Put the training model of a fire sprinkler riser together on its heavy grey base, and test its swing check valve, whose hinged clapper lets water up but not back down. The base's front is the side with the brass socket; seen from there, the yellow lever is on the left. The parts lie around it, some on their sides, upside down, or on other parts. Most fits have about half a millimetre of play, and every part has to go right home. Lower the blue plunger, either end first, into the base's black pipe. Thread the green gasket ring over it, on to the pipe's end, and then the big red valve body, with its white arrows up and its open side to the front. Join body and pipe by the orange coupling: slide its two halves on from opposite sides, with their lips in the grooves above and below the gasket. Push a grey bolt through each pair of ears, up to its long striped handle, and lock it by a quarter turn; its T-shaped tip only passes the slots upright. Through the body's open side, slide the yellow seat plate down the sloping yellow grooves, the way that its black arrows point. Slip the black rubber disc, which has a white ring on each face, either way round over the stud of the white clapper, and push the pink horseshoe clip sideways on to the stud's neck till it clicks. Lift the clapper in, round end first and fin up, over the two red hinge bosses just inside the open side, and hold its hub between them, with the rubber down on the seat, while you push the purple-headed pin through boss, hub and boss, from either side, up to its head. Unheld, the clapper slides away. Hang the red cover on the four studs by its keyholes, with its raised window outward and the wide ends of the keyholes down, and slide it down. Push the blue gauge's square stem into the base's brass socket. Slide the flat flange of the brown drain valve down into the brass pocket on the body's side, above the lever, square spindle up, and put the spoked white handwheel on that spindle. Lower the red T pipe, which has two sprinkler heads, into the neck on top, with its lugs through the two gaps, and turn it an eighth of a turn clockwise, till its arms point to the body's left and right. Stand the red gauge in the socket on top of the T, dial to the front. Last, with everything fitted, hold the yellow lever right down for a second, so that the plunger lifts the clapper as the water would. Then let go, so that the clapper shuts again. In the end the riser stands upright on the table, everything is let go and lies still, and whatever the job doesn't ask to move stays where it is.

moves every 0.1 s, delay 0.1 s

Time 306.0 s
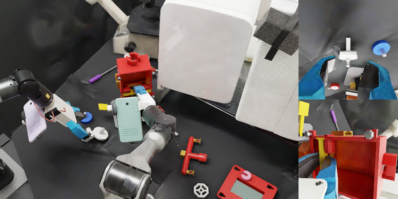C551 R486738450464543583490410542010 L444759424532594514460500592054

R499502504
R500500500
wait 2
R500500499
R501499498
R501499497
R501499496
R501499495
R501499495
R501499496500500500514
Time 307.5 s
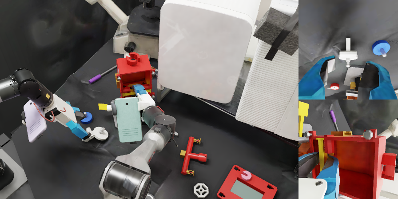C551 R486737450464542583490410542021 L444759424532594514460500592054

R499500498
R505495487
R510490476
R514490466497502502500
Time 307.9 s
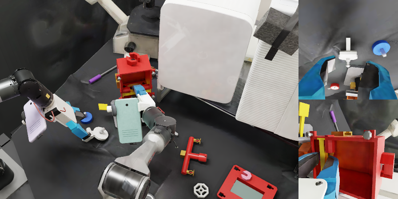C551 R487735447464542584490409541021 L444759424532594514460500592054

R514493461493505504500
R510498468492505504500
R509504466490507505500
R509510463489509507500
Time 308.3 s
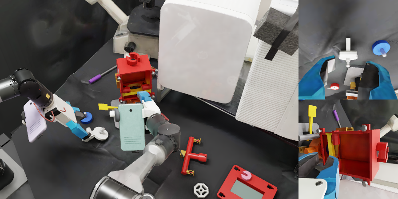C551 R491732436467545583495411546021 L444759424532594514460500592054

R508511466489509507500
R508513465489510507514
R509514462488511507514
R508513466489510507507
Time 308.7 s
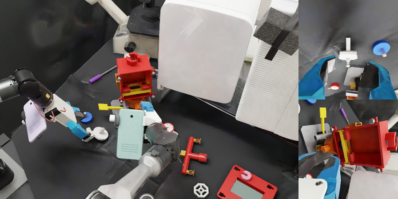C551 R493734423473552581509418556034 L444759424532594514460500592054

R508515465489510507510
R508516462488511508509
R507515467489510507500
R507516466488510507509
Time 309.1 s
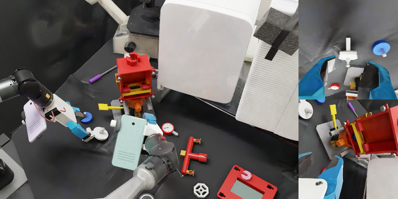C551 R495737413477558578521424562043 L444759424532594514460500592054

R508518463488511507509
R507516467489510507505
R506517465488510507509
R507519463487511508509
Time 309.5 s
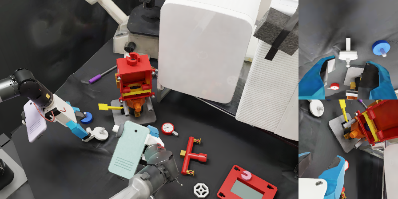C551 R496741402480565574534434567054 L444759424532594514460500592054

R506517468489510507505
R506519466489511507509
R507520463488512508509
R506517468489510507505
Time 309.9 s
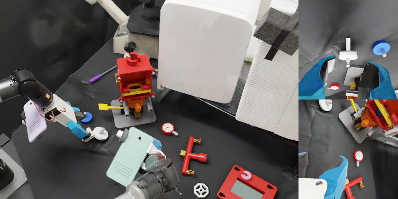C551 R498746390484572568548446569068 L444759424532594514460500592054

R505519466488511507510
R505521464487512507509
R504518469489511506500
R504520467490512505500
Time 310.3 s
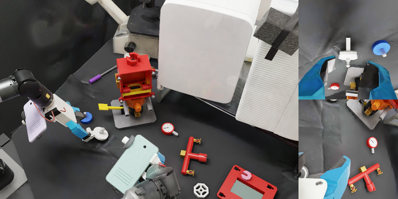C551 R499751381485577562558456568077 L444759424532594514460500592054

R505522465490515504500
R504519471491513503500
R504520474491512504500
R504519477491511505500
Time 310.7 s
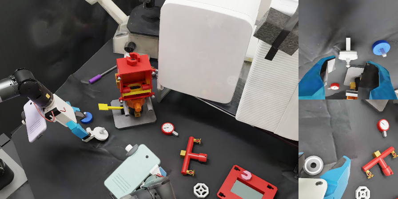C551 R499756372490582556569465563077 L444759424532594514460500592054

R503519478492510505500
R502516480492508504500
R502512486494506503500
R501511489494504505500
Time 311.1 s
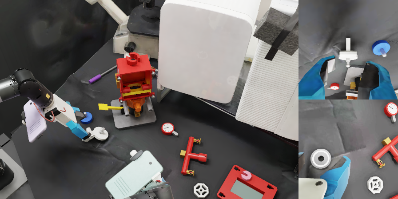C551 R499761366491585551576472559077 L444759424532594514460500592054

R500512492495503506500
R499512493494502506500
R499513493494502507500
R499513492494502507500
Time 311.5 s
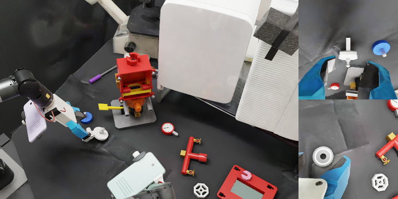C551 R500763365489587549578477558077 L444759424532594514460500592054

R500513493494502507500
R500511494495501505500
R501508495496501504500
R502505496497501502500
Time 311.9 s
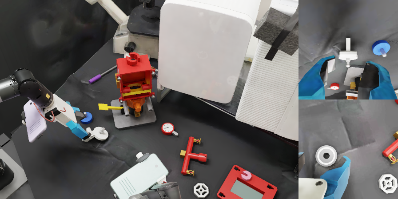C551 R499766364484588546580484558077 L444759424532594514460500592054

R502504497497501501500
R503503497
R503503497
R503502498
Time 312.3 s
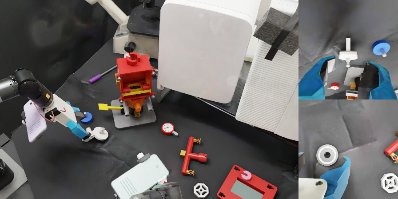C551 R499766363484588544580486558077 L444759424532594514460500592054

R503501500
R502500500
hold
hold
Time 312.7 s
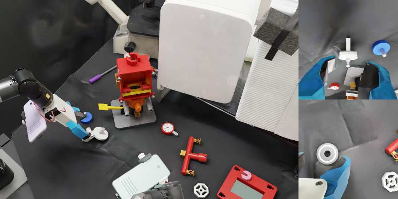C551 R499767362483589543581487557077 L444759424532594514460500592054

hold
L503509501
L505516502500501501500
L506516503
L506514504
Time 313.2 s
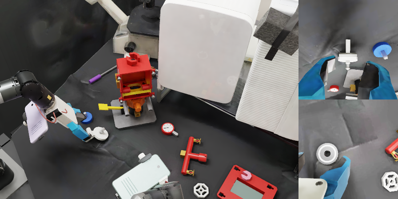C551 R499767362484589543581487557077 L444763425531594514460500592054

L506512503
L506512502500501500500
L505510502
L505509501
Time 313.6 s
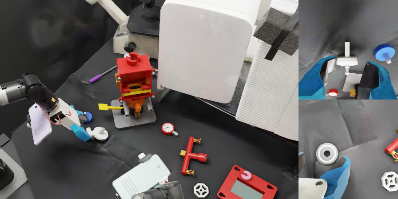C551 R499767362484589543581487557077 L445767426531594514460500592054

L504506500
L504506500
L505507500
L505506500
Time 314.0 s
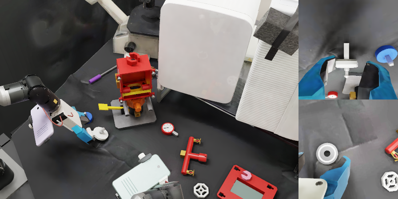C551 R499767362484589543581487557077 L446770426531594514461500592054

L504503499
L503501498
L502500498
L502500498
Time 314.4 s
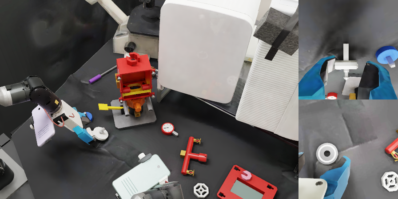C551 R499767362484589543581487557077 L447771427531594514461499592054

L502500498
L502500498
L502500498
L502500498
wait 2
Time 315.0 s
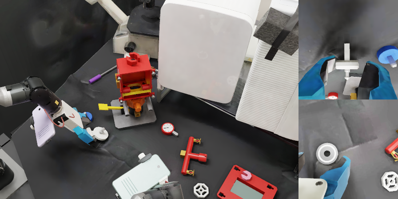C551 R499767362484589543581487557077 L447771426531594514461500592054

hold
hold
L500500500500500501460
L500500500500500501460
L499500501500500501461
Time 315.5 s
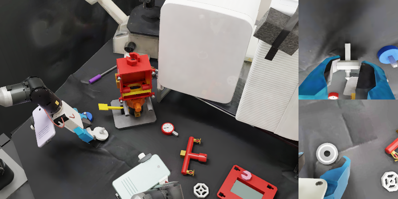C551 R499767362484589543581487557077 L447771426531594513461500592031

L499499501500500500469
L499499501500500500469
L499499501500500500469
L499486501
L499473501
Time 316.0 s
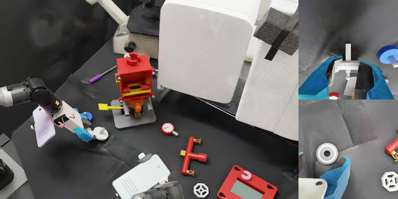C551 R499767362484589543581487557077 L447771426531594513462500592032

L499464501501503497490
L500461502502506493490
L499468503503511489490
L500474502503514485490
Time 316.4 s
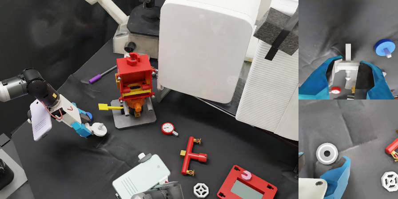C551 R499767362484589543581487557077 L446762426534593511467501594032

L501481502504516483490
L502487503504517481490
L503489504505517481490
L504490505506517480490
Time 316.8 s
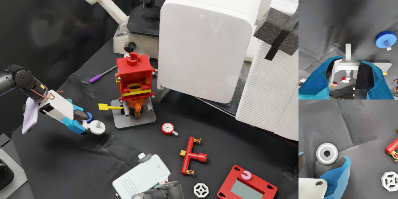C551 R499767362484589543581487557077 L445760426548588503483506598032

L504492505506516480490
L503494504506516480490
L503501504505516481490
L502507501503517482490
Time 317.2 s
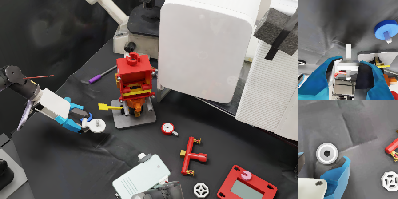C551 R499767362484589543581487557077 L445760429567574495504502600032

L502504497502512487490
L503503495501507491490
L503502494499504495490
L503504494498502496490
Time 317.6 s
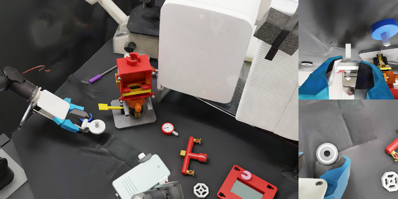C551 R499767362484589543581487557077 L445763429572568490515499599032

L503504496498501496490
L503504496498501496490
L503504499499501496490
L502504499499500497490
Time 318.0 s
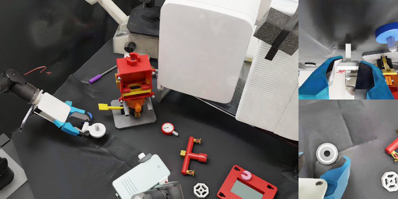C551 R499767362484589543581487557077 L445766428573567487518499598032

L502501499499500497490
L502498499499499497490
L503497499498499498490
L503496498498499498490
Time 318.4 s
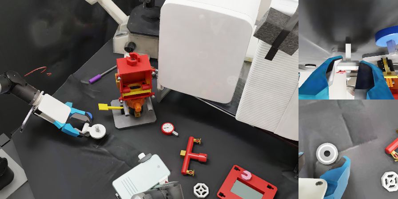C551 R499767362484589543581487557077 L445768428574566487519498598032

L503496498498499498490
L502495499498499498490
L502496498
L501497498
L501498497
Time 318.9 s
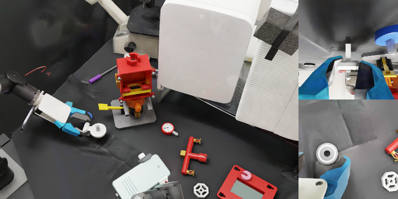C551 R499767362484589543581487557077 L445767428575565487518499598032

L500499497
L500499497
L500500498
hold
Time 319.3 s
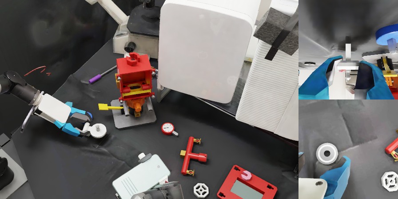C551 R499767362484589543581487557077 L445767428575565486519500598032

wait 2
L501503500
L502505500
L502507500500499500490
L502508502
L502509504
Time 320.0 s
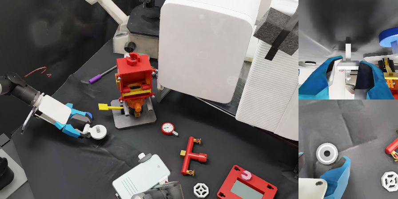C551 R499767362484589543581487557077 L446768427575564485518502598032

L503510505502500500490
L502508504
L500500500500500500490
L500500500
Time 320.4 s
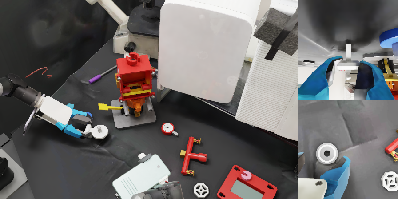C551 R499767362484589543581487557077 L447768427576563485517502598032

hold
hold
R498508503499498504500
R496514506499496507500
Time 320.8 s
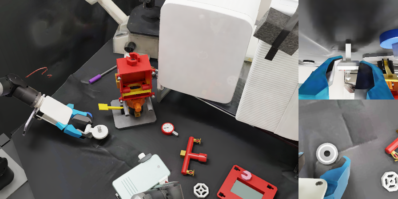C551 R499767362483589543581488557077 L447768427576563485516503599032

R497514507499496506500
R497511509500497505500
R496509509500497505500
R496508508500497505500
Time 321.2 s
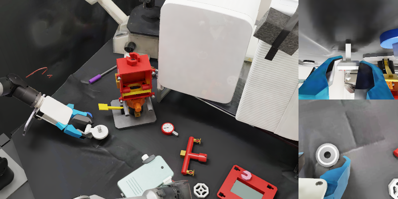C551 R498773363474588539579497561077 L447768427576563485517503599032

R497507508501498505500
R497507508501498504500
R498504506501499503500
R498504506
